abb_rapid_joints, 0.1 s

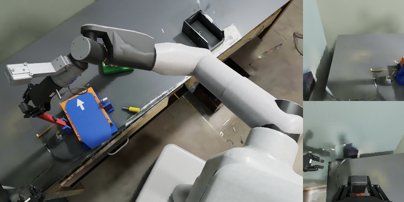R joints 61 26 -44 -78 38 46 35, 596 29 319, 43 77 -47, 87 -49 0, 28. L joints -39 71 64 -109 -76 11 16, 527 249 150, 82 -29 -50, -34 -94 0, 29. Camera 193 22 965, 16 -28 -95, -87 -49 0
T_ROB_R: MoveAbsJ [61.5,26.2,-44.2,-78.2,38.4,46.0,35.3], vmax, fine, tool0;
T_ROB_R: g_MoveTo 28.0;
T_ROB_L: MoveAbsJ [-38.8,71.5,64.3,-109.2,-76.1,11.1,15.8], vmax, fine, tool0;
T_ROB_L: g_MoveTo 29.0;

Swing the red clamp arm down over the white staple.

T_ROB_R: MoveAbsJ [61.1,29.7,-43.7,-81.6,38.9,48.5,36.7], vmax, fine, tool0;
T_ROB_R: g_MoveTo 22.3;
T_ROB_L: g_MoveTo 29.6;
